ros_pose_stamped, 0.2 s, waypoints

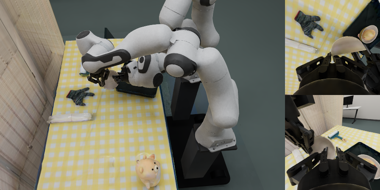R 493 -91 198, 64 -60 -49, -73 -68 -12, 30. L 581 -41 194, -12 6 -99, -92 -37 9, 7. Camera 417 801 1142, -5 -61 -79, -100 8 0
right_pose: {position: {x: 0.4927, y: -0.0914, z: 0.1984}, orientation: {x: 0.778, y: -0.372, z: 0.483, w: 0.154}}
right_gripper: {position: 0.0301}
left_pose: {position: {x: 0.5806, y: -0.0407, z: 0.1940}, orientation: {x: 0.825, y: -0.561, z: -0.066, w: 0.011}}
left_gripper: {position: 0.0066}

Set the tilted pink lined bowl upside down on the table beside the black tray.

right_pose: {position: {x: 0.4569, y: -0.0857, z: 0.2247}, orientation: {x: 0.779, y: -0.374, z: 0.479, w: 0.157}}
right_gripper: {position: 0.0302}
left_pose: {position: {x: 0.5836, y: -0.0405, z: 0.1987}, orientation: {x: 0.826, y: -0.559, z: -0.066, w: 0.016}}
left_gripper: {position: 0.0001}
